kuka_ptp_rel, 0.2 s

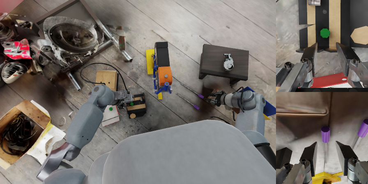R joints -83 71 63 78 149 0 68, 258 -436 57, 36 33 -87, -67 74 0, 30. L joints 54 -65 10 -87 36 25 65, 324 47 72, -2 -34 -94, -100 5 0, 30. Camera 102 32 1203, 24 -5 -97, -22 -98 0

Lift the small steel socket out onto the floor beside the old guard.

R: GRIP(30.8)
L: PTP_REL {A1 -0.14, A2 -0.35, A3 0.24, A4 0.24, A5 0.15, A6 0.03, A7 -0.06}
L: GRIP(30.5)
